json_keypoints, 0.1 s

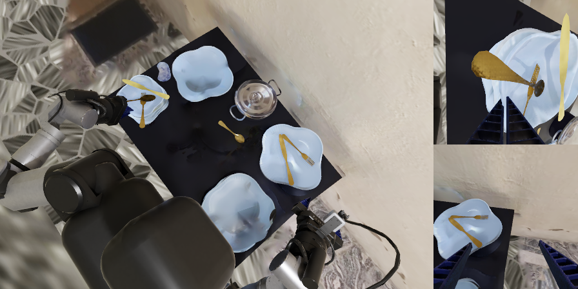R 433 -217 218, 80 14 -59, 14 -99 -4, 103. L 145 519 75, 47 13 -88, 85 20 48, 6. Camera 164 -13 1098, 15 19 -97, 78 -62 0
{"right": {"points": [337.6, -233.6, 288.5, 424.6, -156.2, 220.3, 442.1, -278.3, 215.8]}, "left": {"points": [88.6, 503.6, 180.5, 155.5, 521.7, 81.7, 133.5, 516.6, 69.2]}}

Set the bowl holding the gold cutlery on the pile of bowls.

{"left": {"points": [91.2, 504.2, 181.8, 164.4, 523.9, 86.6, 129.7, 515.7, 66.9]}}
